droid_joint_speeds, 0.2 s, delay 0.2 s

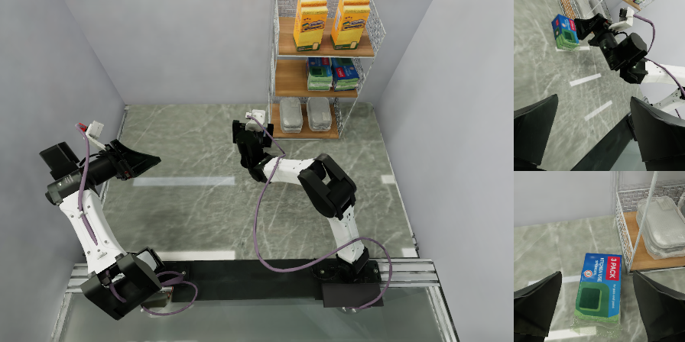R joints 44 122 77 33 49 11, 482 -7 148, 99 -10 -13, -10 -99 -4, 85. L joints 35 60 61 -47 76 0, 247 283 310, 71 -68 -18, -39 -59 71, 84. Camera -173 4 951, 51 -2 -86, -2 -100 1

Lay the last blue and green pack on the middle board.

[0.01, 0.14, 0.01, 0.07, 0.09, 0.07, 0.00, 0.00, 0.00, 0.00, 0.00, 0.00, 0.00, 0.00]
